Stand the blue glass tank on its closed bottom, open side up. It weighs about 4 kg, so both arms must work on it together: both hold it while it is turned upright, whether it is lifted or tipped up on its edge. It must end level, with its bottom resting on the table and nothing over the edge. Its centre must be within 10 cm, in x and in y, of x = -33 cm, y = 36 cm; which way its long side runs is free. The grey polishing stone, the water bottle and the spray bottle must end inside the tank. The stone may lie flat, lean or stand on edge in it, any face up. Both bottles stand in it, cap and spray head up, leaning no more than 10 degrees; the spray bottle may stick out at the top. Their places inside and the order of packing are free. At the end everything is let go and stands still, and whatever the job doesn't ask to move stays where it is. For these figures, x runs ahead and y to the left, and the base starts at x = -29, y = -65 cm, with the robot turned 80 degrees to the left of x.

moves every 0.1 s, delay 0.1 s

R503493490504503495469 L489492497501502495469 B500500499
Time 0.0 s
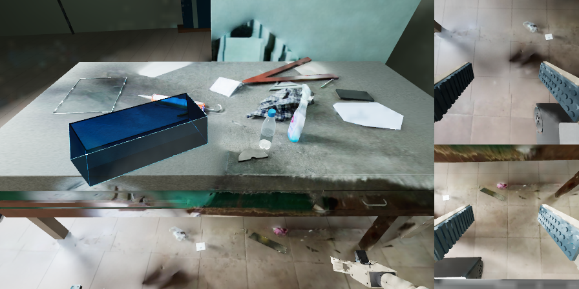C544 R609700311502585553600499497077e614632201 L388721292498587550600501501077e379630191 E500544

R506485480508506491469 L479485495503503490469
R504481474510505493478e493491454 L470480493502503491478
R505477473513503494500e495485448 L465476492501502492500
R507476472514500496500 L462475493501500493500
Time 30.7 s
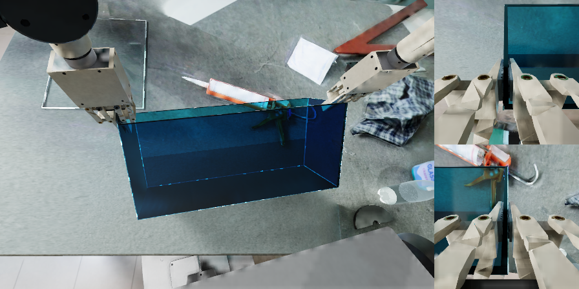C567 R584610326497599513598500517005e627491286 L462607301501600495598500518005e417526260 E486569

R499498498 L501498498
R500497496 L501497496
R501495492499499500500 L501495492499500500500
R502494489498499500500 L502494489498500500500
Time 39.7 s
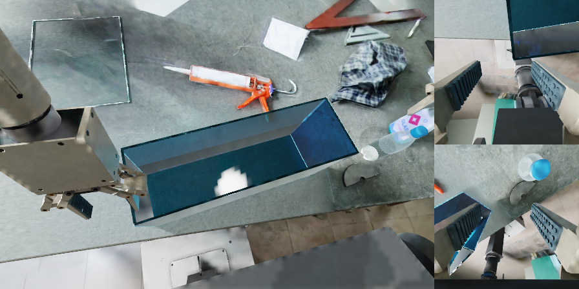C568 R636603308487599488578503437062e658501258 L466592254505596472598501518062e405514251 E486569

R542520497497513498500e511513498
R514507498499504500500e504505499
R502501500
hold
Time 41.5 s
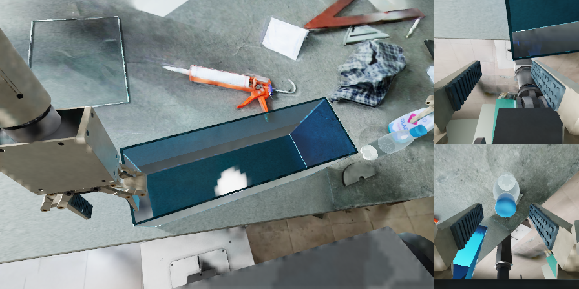C568 R643613309488598488570500429051e661506262 L466592254505596472598501518062e405514251 E486569

R500502500
R500502500
R500502500
R500503500
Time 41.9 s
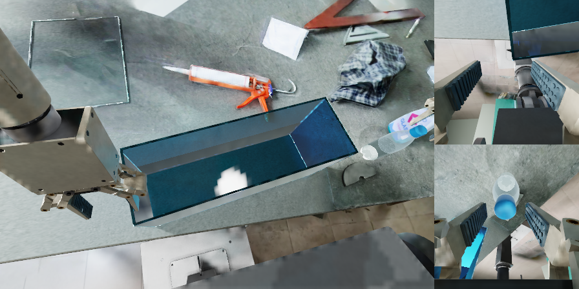C568 R643614309487598488570500429050e661506262 L466592254505596472598501518062e405514251 E486569

R500503500
R500502500
R500502500
R500502500
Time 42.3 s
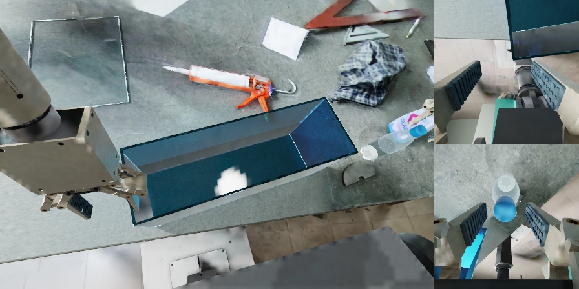C568 R643615309487598488570500429050e661507262 L466592254505596472598501518062e405514251 E486569

R500502500
R499502500
R499502500
hold
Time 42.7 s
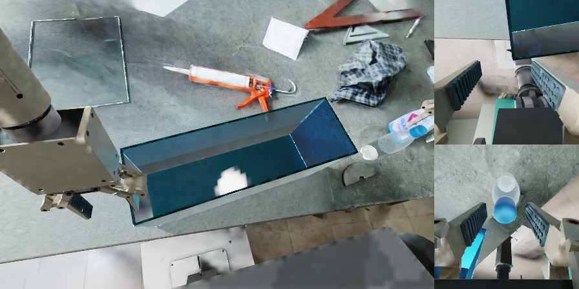C568 R643616309487598488570500429050e661507263 L466592254505596472598501518062e405514251 E486569

hold
hold
hold
R500500500500500500460
R500500500500500500460
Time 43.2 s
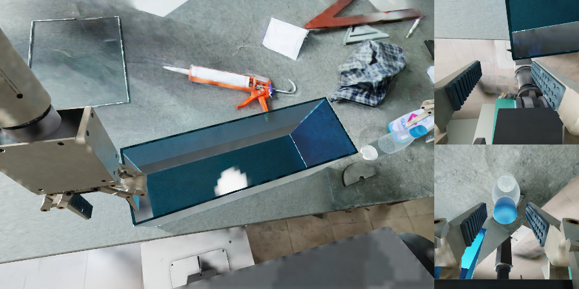C568 R643616309487598488570500429039e661507263 L466592254505596472598501518062e405514251 E486569

R500500500500500500463
R500500500500500500474
R500500500500500500474
R500500500500500500474
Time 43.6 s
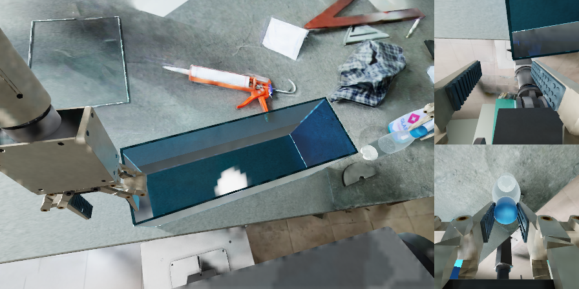C568 R643616309487598488570500429027e661507263 L466592254505596472598501518062e405514251 E486569

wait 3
R500499500
R497494499
R494489499
R491487499500495499490
R489487498500490499490
R481482496500486500490
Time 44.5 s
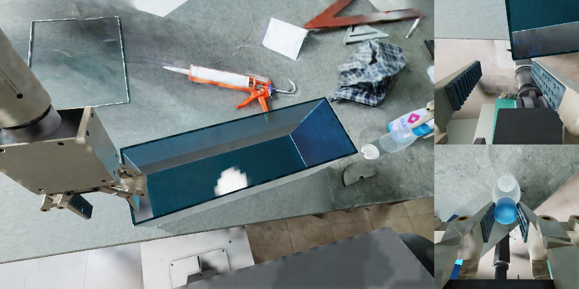C568 R639611308489598486576500434027e658503262 L466592254505596472598501518062e405514251 E486569

R474477495500482500490
R468473495500482500490
R463470494500482500490
R460469493501483500490
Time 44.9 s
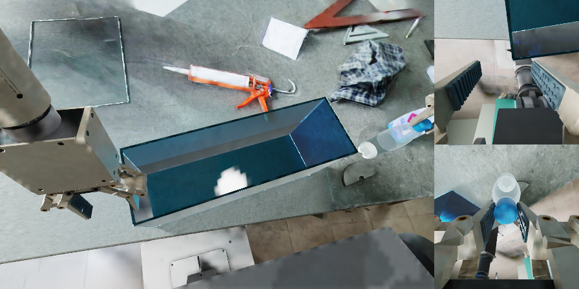C568 R625599305493598483591500458027e651497262 L466592254505596472598501518062e405514251 E486569

R458469492500485500490
R457469492500485500490
R457470493501486500490
R457470492500488500490
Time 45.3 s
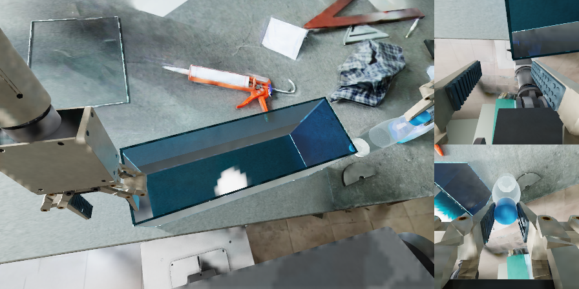C568 R606585301496598483598500479027e640489262 L466592254505596472598501518062e405514251 E486569

R457470492500488500490
R457471493501488500490
R457471492500489499490
R456471492500490499490
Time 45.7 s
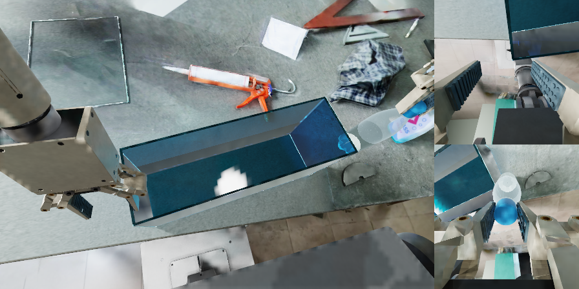C568 R587572297500598482600499496029e627483262 L466592254505596472598501518062e405514251 E486569

R455472492500490500472
R455472491500490500471
R455471492500490500470
R475485496500494500470
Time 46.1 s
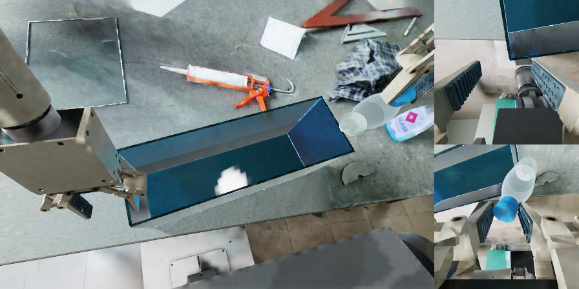C567 R569556294502598482599500511032e615477264 L467589256505596472598500518062e406511253 E486569

R495498500501499500470
hold
R500500500500500500472
R500500500500500500473
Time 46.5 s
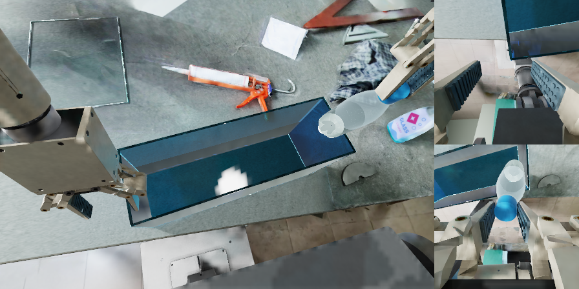C567 R567555294502598482599500512028e611477264 L467589256505596472598500518062e406511253 E486569

R500500500500500500474
R493505502500500500474e494501504
R475520506501500499490e478504511
R455539508502500497490e458508518
R439556503501499497490e443515523
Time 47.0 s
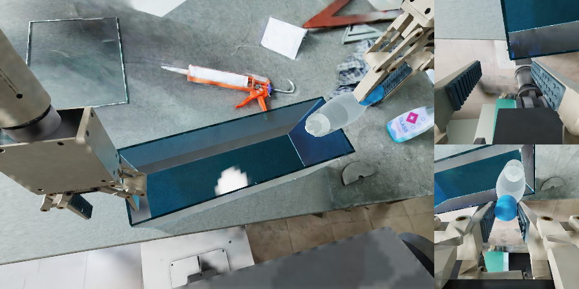C567 R556564296504599484599498511028e601480268 L468589256504596472598500517062e406511253 E486569

R429569493e436523523
R428575480500498499490e434529518
R432575468499498500490e438533512
R441566459497498502490e447533505
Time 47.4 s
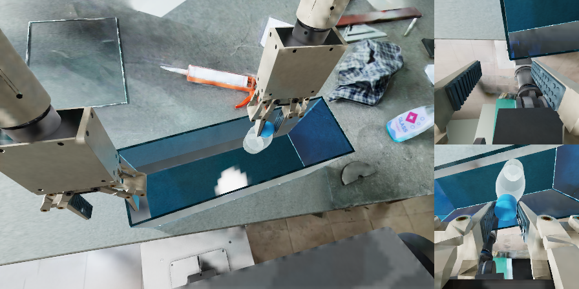C567 R524596289504599485599498513028e576490275 L467589256505596472598500518062e406511253 E486569

R456551461497499502490e461527501
R476530474e478516499
R492510490e493506499
R499501498
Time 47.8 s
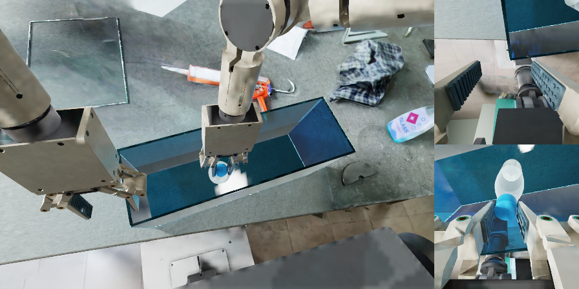C567 R512610278503598482599500514027e563498276 L467589256505596472598500518062e406511253 E486569

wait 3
R500501500
R500502500
hold
R500502500
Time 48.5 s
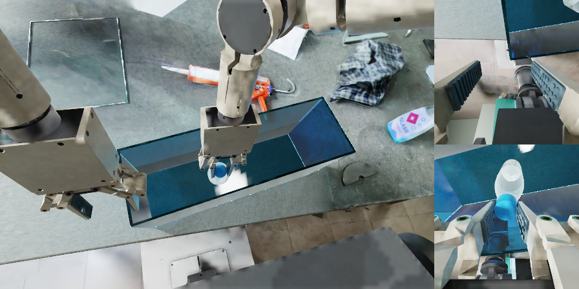C567 R512611277503598482599500514027e562499276 L467589256505596472598500518062e406511253 E486569

R500500500
R500500500
hold
hold
R500501500500500500525
R500501500500500500525
R500500500500500500520
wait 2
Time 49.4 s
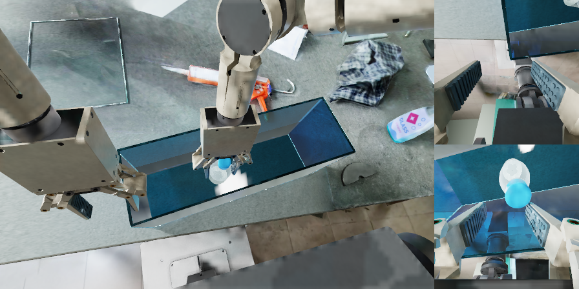C567 R511611278503598482599500514051e562499276 L467589256505596472598500518062e406511253 E486569

hold
hold
R502477501500502500500
R503454501500504500500
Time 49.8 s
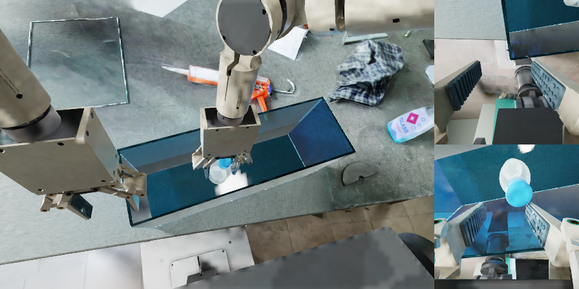C567 R512606277503598482599499513051e564496274 L467589256505596472598500518062e406511253 E486569

R505448504502510499526
R507448506502515499526
R512449508502516500517
R515450510503517499500
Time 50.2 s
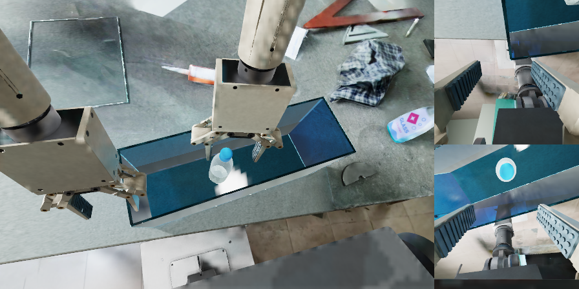C567 R516584279501599484600498493077e571487267 L467589256505596472598500518062e406511253 E486569

R519452512503518499500
R523455514503518499500e525485489
R513475508502509500500
R502495501
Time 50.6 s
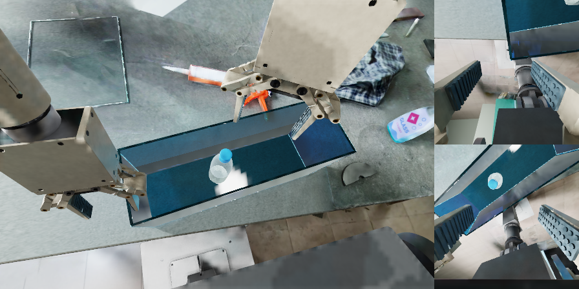C568 R522569283499599487596497471077e577484261 L466592254505596472598500518062e405514251 E486569

hold
hold
hold
R502501505500501500500e500501502
R510506518502505499500e505501506
